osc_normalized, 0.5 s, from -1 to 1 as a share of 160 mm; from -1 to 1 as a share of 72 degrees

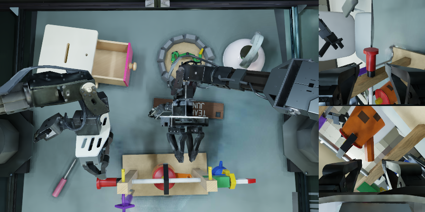R -45 -75 132, -100 4 -8, 2 -73 -69, 35. L -63 123 203, -77 -1 -64, 64 2 -77, 42. Camera 2 -8 858, 12 0 -99, -1 -100 0

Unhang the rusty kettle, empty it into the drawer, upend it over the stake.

[-0.112, 0.028, 0.023, 0.017, 0.009, -0.001, -0.11, -0.079, -0.002, -0.059, -0.002, 0.000, 0.001, -0.37]
